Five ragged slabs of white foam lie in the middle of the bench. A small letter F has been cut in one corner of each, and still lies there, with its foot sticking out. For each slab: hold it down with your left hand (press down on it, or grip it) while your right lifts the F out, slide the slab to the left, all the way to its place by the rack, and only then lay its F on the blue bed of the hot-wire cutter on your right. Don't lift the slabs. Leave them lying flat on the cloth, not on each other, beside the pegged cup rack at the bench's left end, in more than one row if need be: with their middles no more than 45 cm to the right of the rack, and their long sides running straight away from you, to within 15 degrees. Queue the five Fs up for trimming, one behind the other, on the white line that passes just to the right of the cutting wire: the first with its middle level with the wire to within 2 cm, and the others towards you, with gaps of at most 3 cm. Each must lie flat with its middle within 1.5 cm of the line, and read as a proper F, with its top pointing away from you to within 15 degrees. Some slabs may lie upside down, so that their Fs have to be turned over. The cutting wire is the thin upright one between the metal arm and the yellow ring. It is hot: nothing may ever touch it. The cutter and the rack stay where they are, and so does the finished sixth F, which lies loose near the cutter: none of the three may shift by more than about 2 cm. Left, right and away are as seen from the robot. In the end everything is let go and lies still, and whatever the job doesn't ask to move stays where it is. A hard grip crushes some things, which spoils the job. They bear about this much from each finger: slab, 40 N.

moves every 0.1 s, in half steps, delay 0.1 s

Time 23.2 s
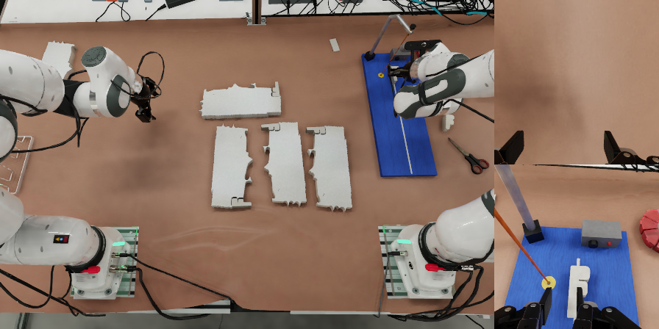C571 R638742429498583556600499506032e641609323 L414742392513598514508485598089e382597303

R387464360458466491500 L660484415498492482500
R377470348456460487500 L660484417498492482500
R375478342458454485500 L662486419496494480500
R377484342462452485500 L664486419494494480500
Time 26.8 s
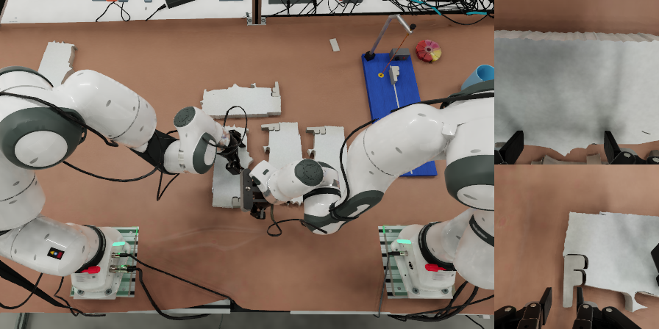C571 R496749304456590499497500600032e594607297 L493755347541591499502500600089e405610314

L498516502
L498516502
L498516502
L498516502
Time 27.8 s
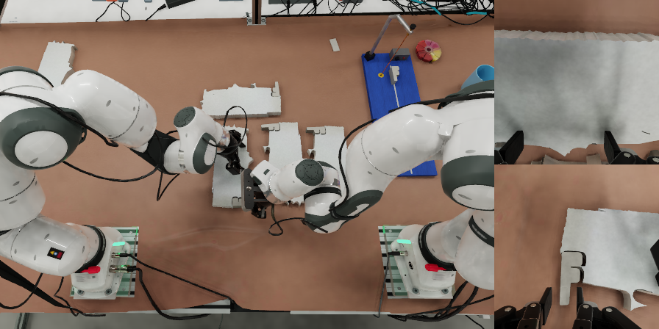C571 R497751305457590499497500600032e592608298 L493755347541591499502500600089e405610314

R494540496 L500516498
R492524498 L500516498
R492514500 L500516498
R494510502 L500516498
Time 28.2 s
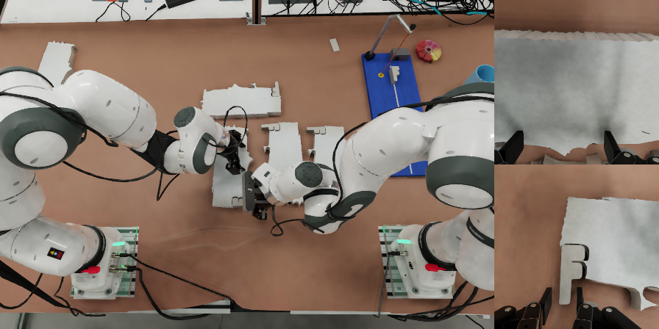C571 R498756304457590498497501600032e589611299 L493755347541591500502500600089e405610314

R496510502 L500516498
R496512500 L500516498
R496512500 L500518498
R498510500500500500469 L500518498
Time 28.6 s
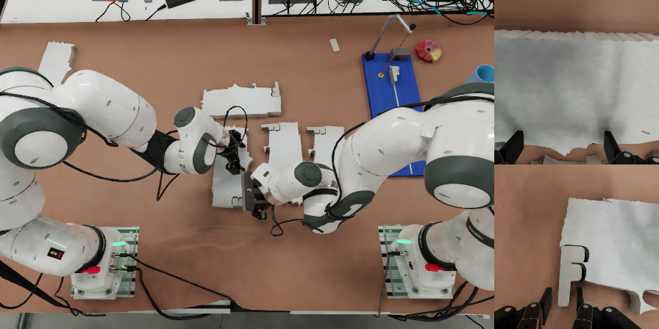C571 R497756304457590498495500600032e589611299 L493755347541591500502500600089e405610314

R498506500500500500469 L500516498
R498500500500500500469 L500516498
R500496500500502500484 L500516498
R500496500500502500491 L500518498
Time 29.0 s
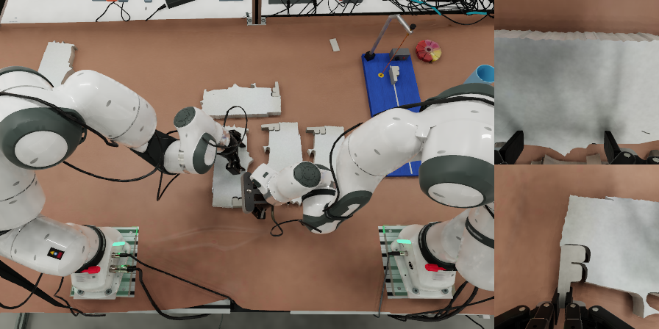C571 R497758304456590498494500600010e588613300 L493755347541591500502500600089e405610314

R502496500500502500491 L500518498
R502496500500500500491 L500516498
R502496500 L500518498
R502496500 L500518498
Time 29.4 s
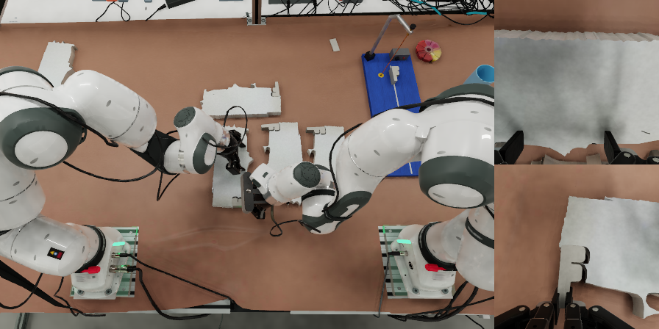C571 R497758304456590498495500600010e588612300 L493755347541591500502500600089e405610314

R502496500 L500516498
R502496500 L500516498
R502486500 L500518498
R502476500 L500516498
R502456500 L500516498
R502436500 L500518498
R502414500 L500518498
R504396500 L500518498
R504414502 L500518498
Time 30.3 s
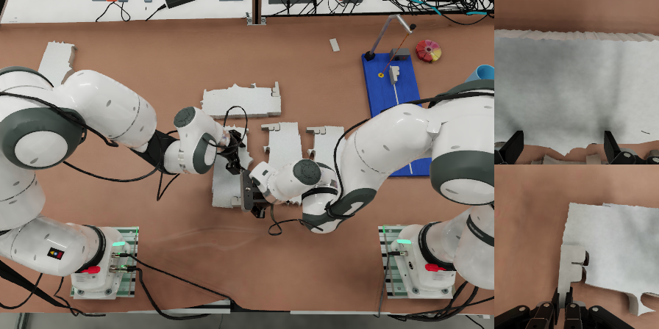C571 R496753304457590497495501600010e592610300 L493755347541591500502499600089e405610314

R504438502 L500518498
R516474500 L498486498
R522496496 L498454498
R522504496 L498442498
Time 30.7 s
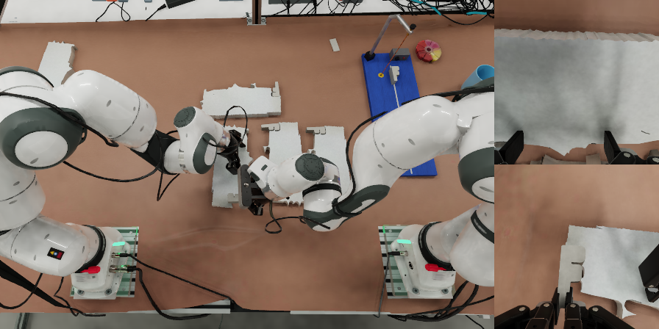C571 R494743305454589498495500600010e598605299 L493755347541591500502499600089e405610314

R520504498 L496430496
R516500500 L514436494
R512498502 L534448493
R508496502 L552460491
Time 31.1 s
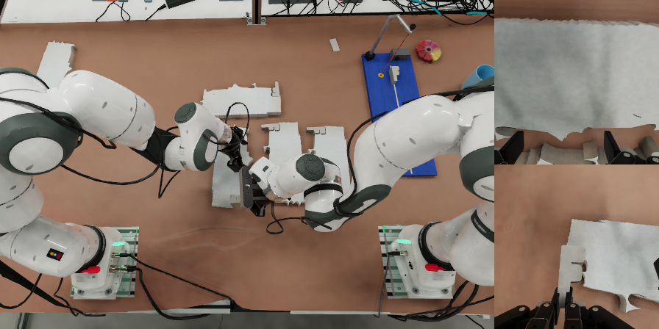C571 R496744304456590497495500600010e598605299 L496751348541591500503499600089e405608311

R504494502 L566470489
R500496500 L548496491
R498496498 L524522494
L504526498
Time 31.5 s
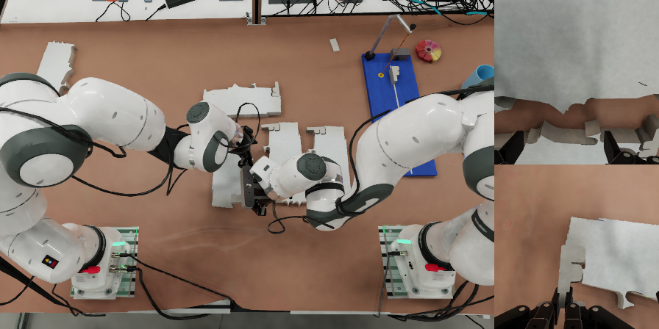C571 R497743305456590498494500600010e599604299 L505748347541591500503498600089e410608308

L496522504
L498506506
L500492506
L500486504
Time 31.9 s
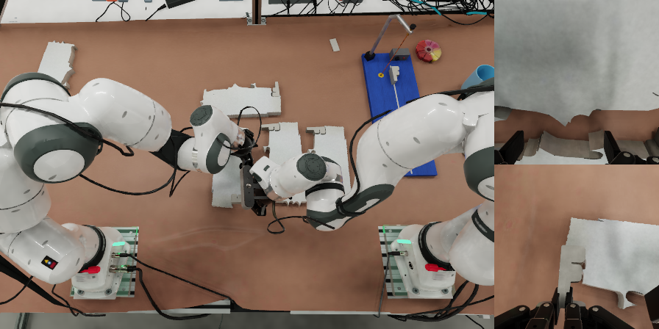C571 R497743304456590498495500600010e599604299 L505753346540591499502500600089e412611310

L500484504
L498486502
L494488502
L492490500
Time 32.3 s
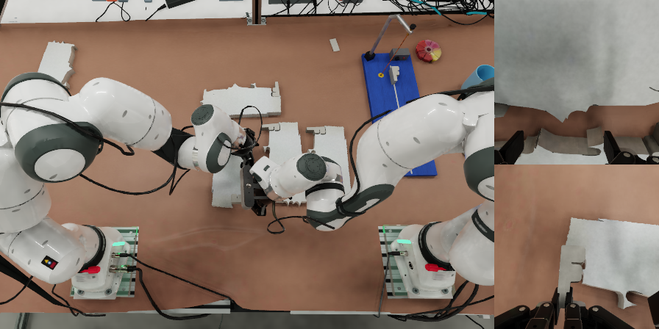C571 R497743304456590498495500600010e599604299 L505753347541591500503499600089e412611310

L492490498
L494490494
L494492492
L494496490
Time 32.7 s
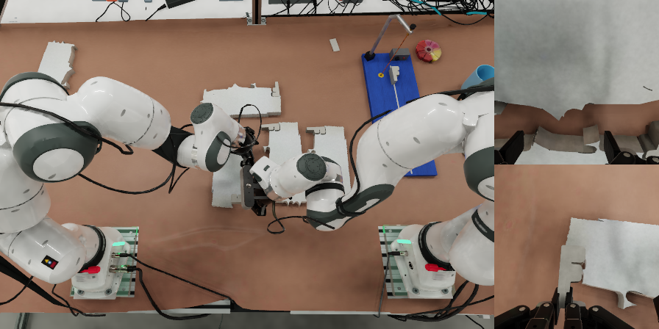C571 R497743304456590498495500600010e599604299 L505752348541591500502499600089e412611310

L494500492
L494502494
L498502496
hold
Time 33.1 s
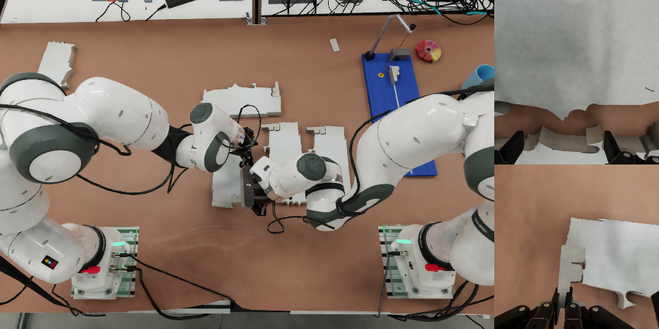C571 R497743304456590498495500600010e599604299 L504751347540592499502500600089e411610309

hold
hold
R520484512498506494491 L502518500
R537466527496512486491 L502536500500502498500
R575452553492522476491 L502544500
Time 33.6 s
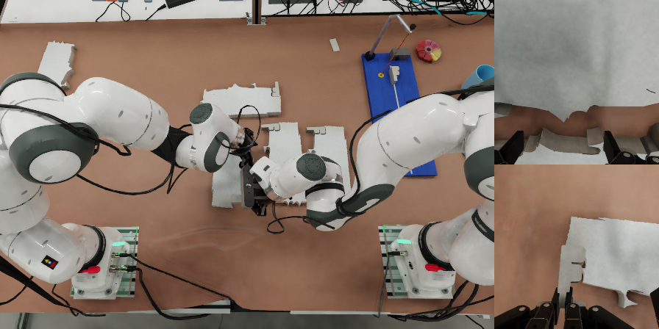C571 R498743304458591497495501600010e601603299 L504752347540592499502500600089e411610309

R604442582493532468491 L506552504
R638448603493540462491 L508546508
R662460609491542460491 L510538510
R672476607491544462491 L514528512
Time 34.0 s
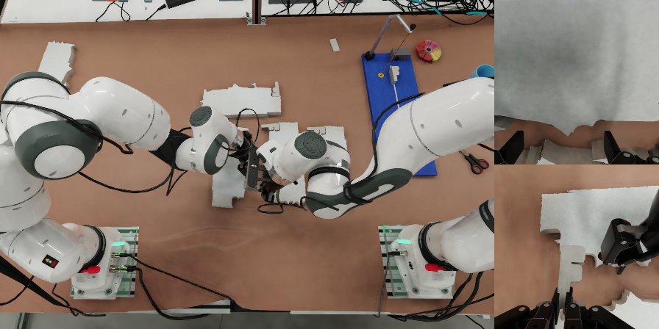C571 R511737316473596498513506599010e612598299 L503756345539592498502502600089e412612311

R672484605491544466491 L516520512
R668488603493546472491 L518518514
R662490601492546476491 L518518514
R660490603492546482491 L518518514
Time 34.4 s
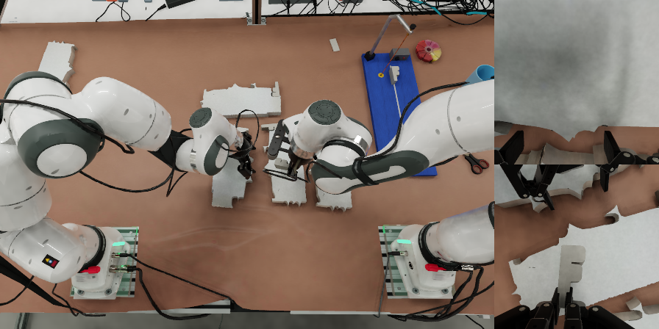C571 R536735332492600497538506592010e620593292 L503757345539592498502501600089e412613312

R658492605492548486491 L516520512
R656492607494548492491 L496508510502504498500
R654492605498548496491 L476492508500506500500
R652492603500548500491 L442482505502508504500
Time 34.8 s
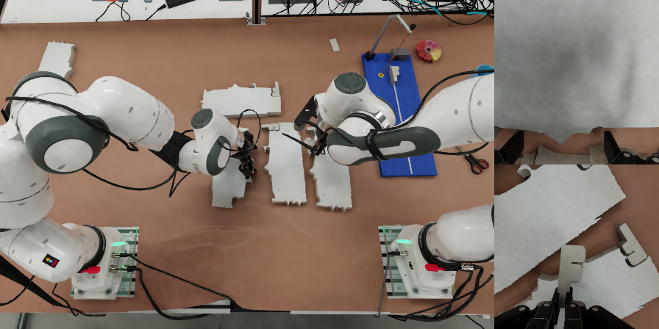C571 R561735349500600495560504580010e624592289 L504759347541591499504500600089e412615314

R652492601504548502491 L414474502502510508500
R652490601508550506491 L374474494502510514500
R650490603512550508491 L344472487502510518500
R648492607520550510491 L316470486502510522500
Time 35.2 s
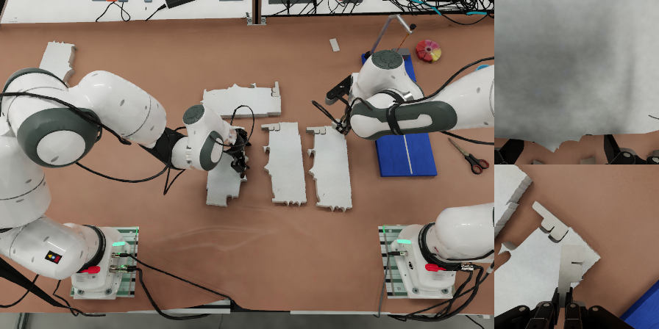C571 R585735366500600497579502562010e628591290 L495759350539592499507498600089e408613316

R646494609524550510491 L298470486502510524500
R646496609530550513491 L288472490501510526500
R648496609534550513491 L284474492501510526500
R648504611540550511491 L286476496501508526500
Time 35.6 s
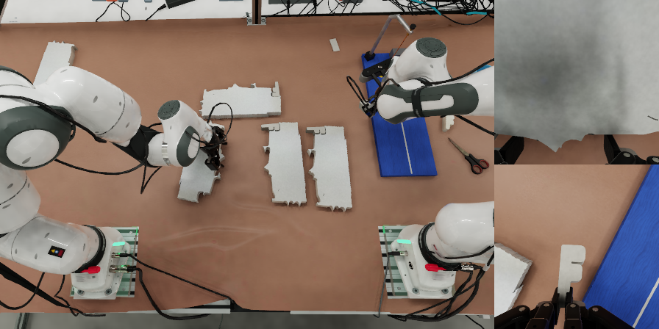C571 R608734382497600509592499540010e633592292 L471759352531595498512498599089e399606312

R648512611542552511491 L288478498501506526500
R632530601542546511491 L292478502501504526500
R616544590540540511491 L294478502501502526500
R589558574532530511491 L298476504502500524500
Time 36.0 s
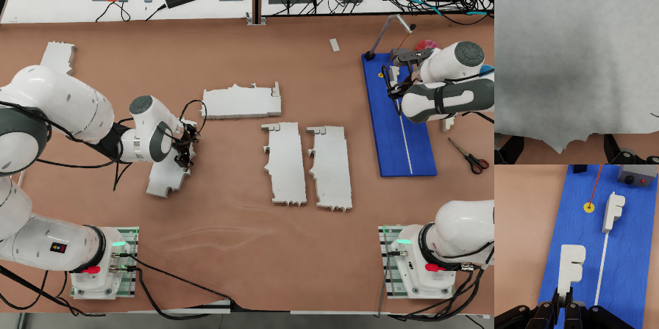C571 R631733398498595531599497515010e638593296 L443760355520598498516498599089e392601307

R563566559526522509491 L300476504502500524500
R529562541516512504491 L302474504500498524500
R507554532510506502491 L306474504500494522500
R497534528 L310474502500490518500
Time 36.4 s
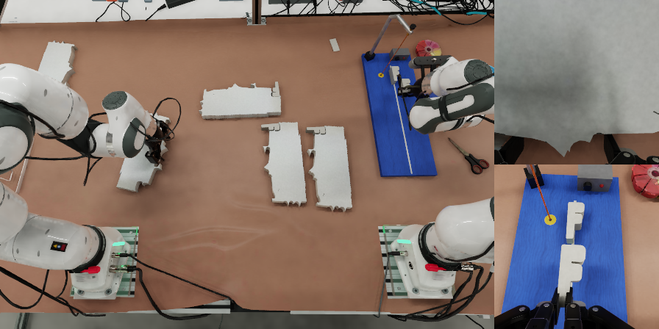C571 R642742404499591542600499503010e642598307 L414760359508600500518499598089e386598304

R498516524 L314474502500488516500
R504506522 L316476498498486510500
R508502518 L316476498498488506500
R508502516 L318480496496486502500
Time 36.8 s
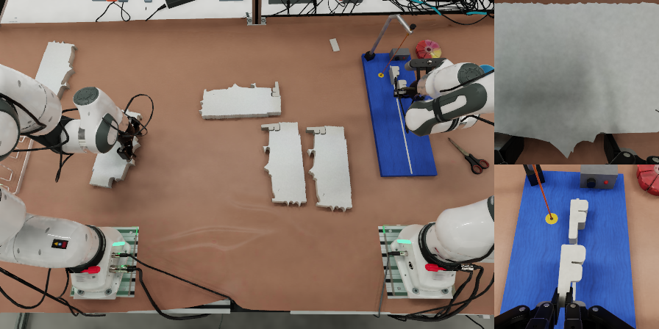C571 R640744405499591542600500502010e641600311 L387761363501600500513500599089e380597304

R508504516 L320486498496486502500
R506504514 L340490499494486500500
R502506510 L362496501494486500500
R500506506 L396500502494488498500
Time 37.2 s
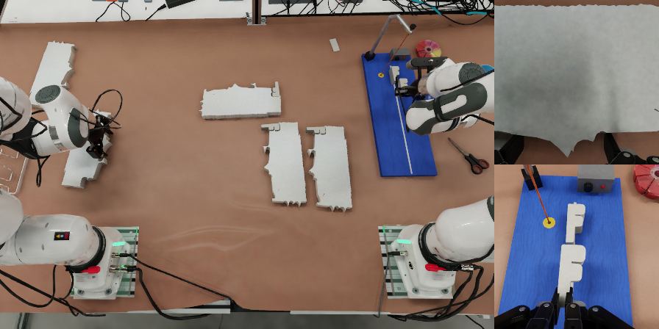C571 R641744406499590544600500502010e641600312 L360760364499600500508500600089e372598304

R500506504 L422504500496490498500
L458502499500494498500
L482498498
R502496498 L496494496502494498500
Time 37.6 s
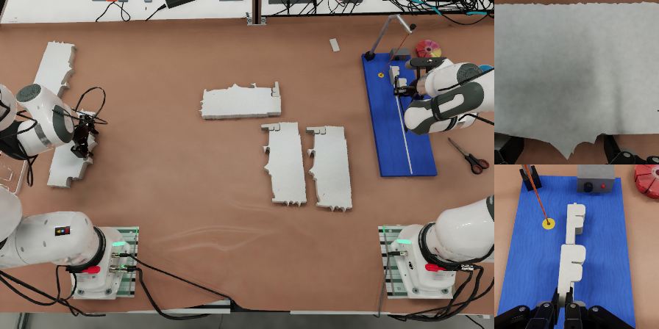C571 R641745407499590544600500501010e641601313 L347761364499600499505501600089e367599306

R502496498 L502492498504494498500
R502496498 L502490498504494498500
R502496498 L504492496502494498500
R500496498 L502492494
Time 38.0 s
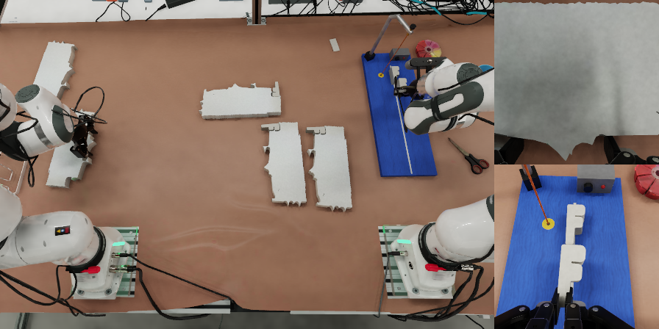C571 R641745407499590544600500502010e641601313 L347761365500600499504501600089e367599307

R500496498 L502492494
R500496498 L504492494
R500496498 L504492494
R500496498 L504492496
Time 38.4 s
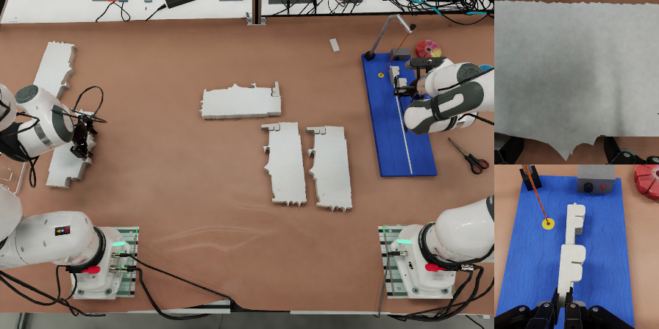C571 R641745407499590544600500502010e641601313 L347762364500600500503500600089e367599307

R500496498 L502490496
R500496498 L500490498
R500496498 L500492498
R500496496 L498494498
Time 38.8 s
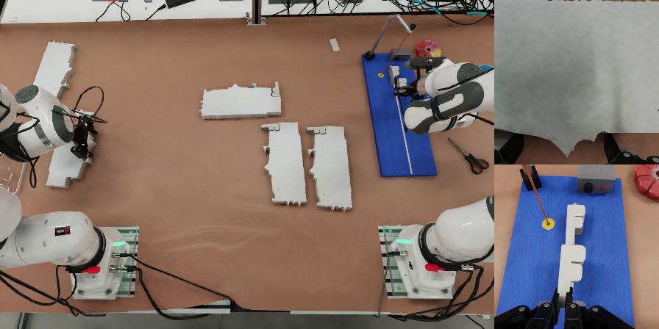C571 R641745407499590544600500502010e641601313 L347761364500600500503500600089e367599306

R500498496
R500500496
R500500494
R500502494
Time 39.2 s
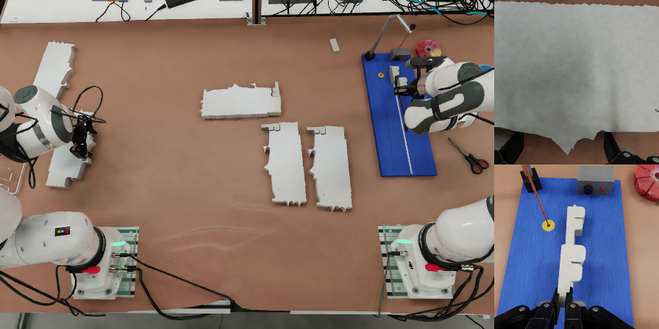C571 R641745407500590544600500502010e641601313 L347760364500600500503500600089e367598305

R500502494
R500502494
R500502494
hold
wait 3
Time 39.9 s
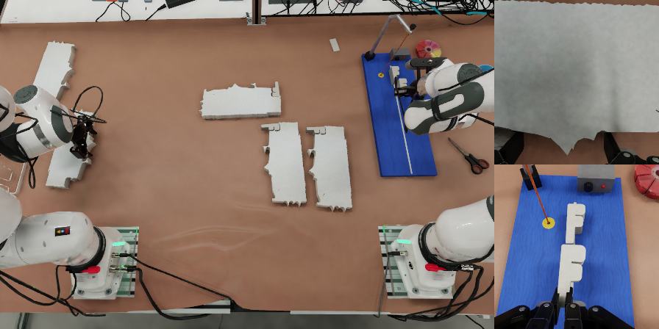C571 R641745407500590544600500502010e641601313 L347760364500600500503500600089e368598305

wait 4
R500518506 L510482502
R500536510 L522464502
R500550510 L530434503
R498560512 L534410501
R496554516 L546404503504498502500
R496542518 L556408501508498502500
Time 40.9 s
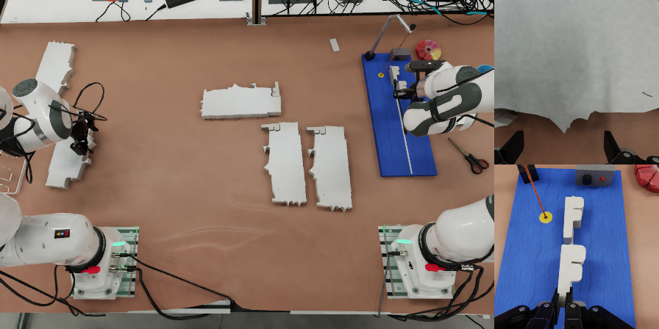C571 R642748405500590543600500501010e641602315 L351754365501600499504501600089e370595299

R498530524 L590424500510498502500
R497520526 L618440500512498502500
R497516526 L652458501514498500500
R498516524 L674470503516498500500
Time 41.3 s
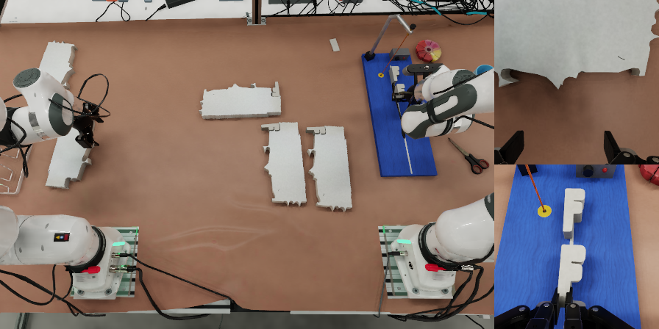C571 R642751405500590543600500501010e641604318 L364743368501600503503497600089e373591288

R498518522502498500522 L682482506516496496500
R498518520502498500522 L684490506518496494500
R498510514502498500522 L682496504518494490500
R498498508500498500513 L680498502518494486500
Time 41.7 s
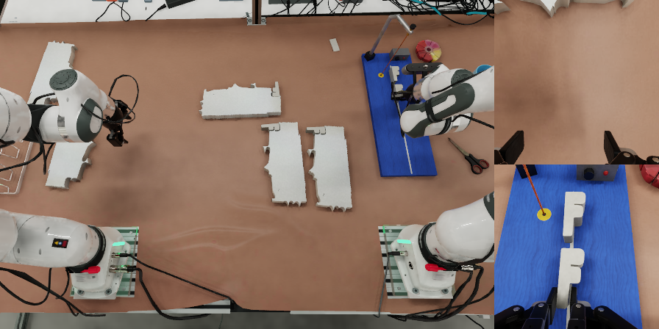C571 R641752407499590543600500502025e641605319 L392740369503600509504491599089e378590284

R498454492 L680502496514494484500
R498412480 L680506494512494482500
R479402472494506504500 L682510492510494482500
R459404459486512510500 L686512494508494480500
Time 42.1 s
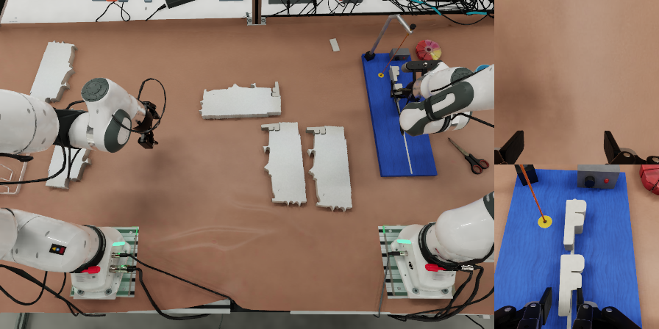C571 R641750410499589545600500502032e641605318 L419738367510598516502483599089e384591283

R423420444476524516500 L690514490506494478500
R397436438470532521500 L692516488504494476500
R369454433466542521500 L692518482502494476500
R351464435462548521500 L692518478499494474500
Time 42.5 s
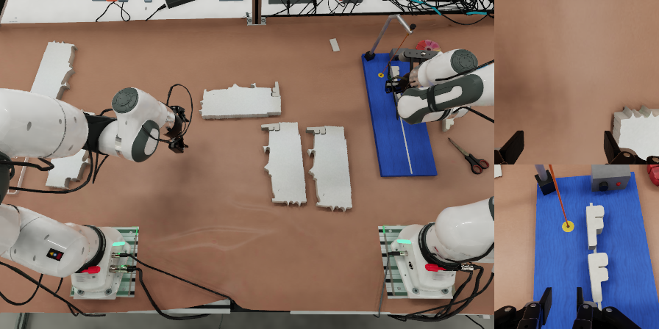C571 R629740407496593536599508492032e639598308 L446738363520596520501480598089e390592287

R345474441462554519500 L693516472497494474500
R339480449462556517500 L693516468497494474500
R339482453466556513500 L691514462495494474500
R343486455468556509500 L691516456493494474500
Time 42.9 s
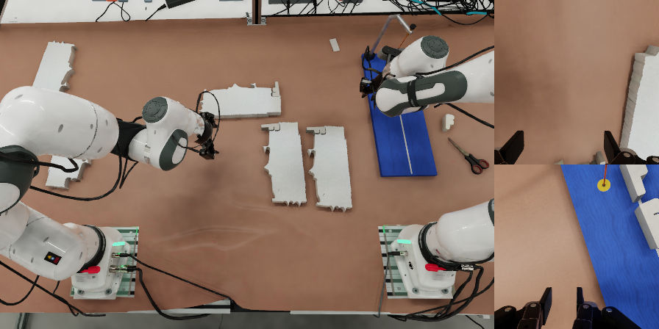C571 R603738399492598520593515465032e632596304 L473738357531593518499481598089e397596293

R345490459470558507500 L691516450491496472500
R345496461472558505500 L689514448489494472500
R343500465474558505500 L687514444487494474500
R343502467474560505500 L687514440485494474500
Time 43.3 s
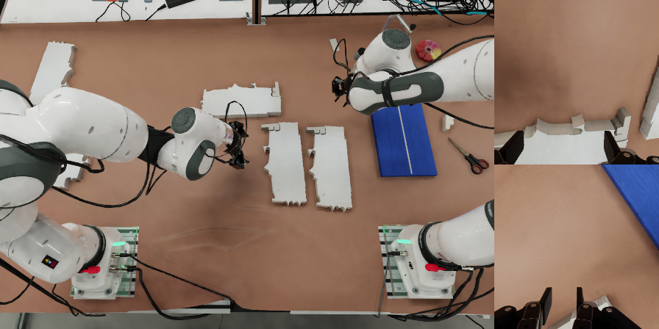C571 R578736393491599510579513440032e625598305 L500738348541590514499485599089e406602299

R343500467476560506500 L687518434485494474500
R343498469478560506500 L687520430483494474500
R343496471480558506500 L667532435482494476500
R343496471480558506500 L649542443482494480500
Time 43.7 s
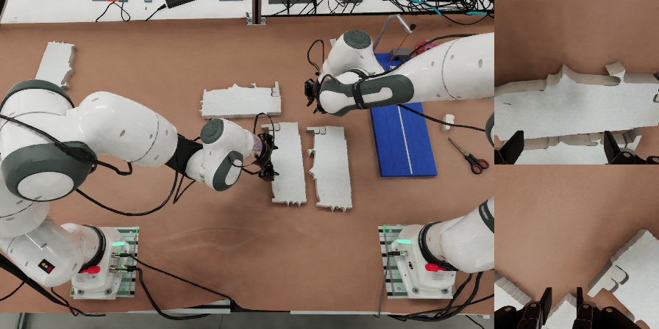C571 R552737388488599503558510419032e617602309 L525739336551586507500492600089e416609303

R343500471482558508500 L617554460486492484500
R345506473482560510500 L595560472488490486500
R362520477484554510500 L564560487492490490500
R378532484484548510500 L540556497494490492500
